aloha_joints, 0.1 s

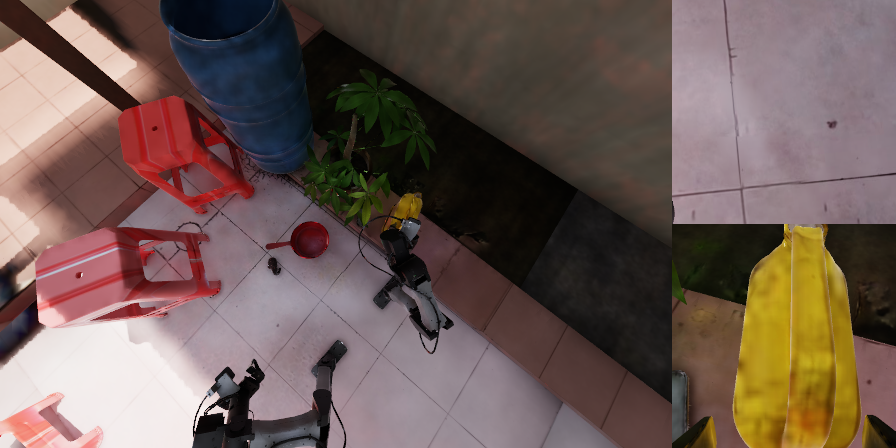R joints -16 72 99 -80 42 37, 209 -406 378, 25 -77 -59, -94 -35 6, 61. L joints 40 89 110 -89 18 37, 270 390 313, 47 0 -88, -1 -100 0, 98. Camera 283 -108 1137, 16 -16 -97, -72 -70 0
[0.705, 1.554, 1.927, -1.557, 0.314, 0.652, 1.00, -0.281, 1.256, 1.722, -1.388, 0.732, 0.650, 0.62]

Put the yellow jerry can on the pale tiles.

[0.705, 1.554, 1.927, -1.557, 0.314, 0.652, 1.00, -0.293, 1.260, 1.764, -1.385, 0.785, 0.684, 0.61]
